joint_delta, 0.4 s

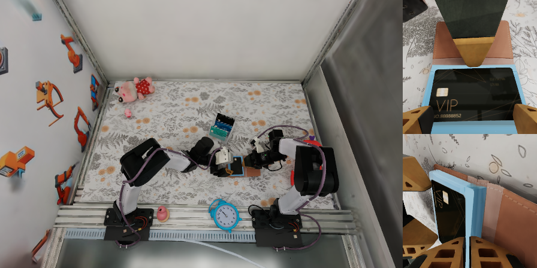R joints -2 97 42 -40 -46 -8, 231 -194 25, -4 72 -69, 5 -69 -72, 2. L joints -52 119 54 29 33 23, 232 -126 28, 1 -88 -48, -100 -1 0, 65. Camera -118 -12 946, 48 2 -87, 2 -100 -1

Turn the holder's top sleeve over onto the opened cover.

R488498496498507505498 L498499497487490500501
